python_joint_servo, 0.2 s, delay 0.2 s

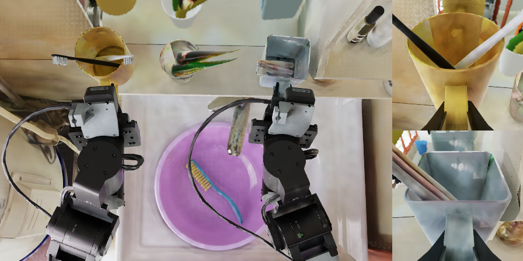R joints 21 95 101 -25 25 7, 487 -141 396, 95 -9 -29, -9 -100 1, 17. L joints -19 95 109 -34 -23 -9, 476 153 419, 95 9 -31, 10 -100 1, 15. Camera 290 -2 1139, 17 1 -99, 1 -100 -1
right.servo_j([0.363, 1.659, 1.766, -0.432, 0.434, 0.129])
right.gripper.move(0.017)
left.servo_j([-0.336, 1.656, 1.898, -0.590, -0.409, -0.157])
left.gripper.move(0.015)

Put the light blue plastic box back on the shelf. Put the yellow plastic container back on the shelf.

right.servo_j([0.350, 1.692, 1.683, -0.351, 0.415, 0.117])
right.gripper.move(0.000)
left.servo_j([-0.323, 1.688, 1.769, -0.518, -0.385, -0.160])
left.gripper.move(0.000)
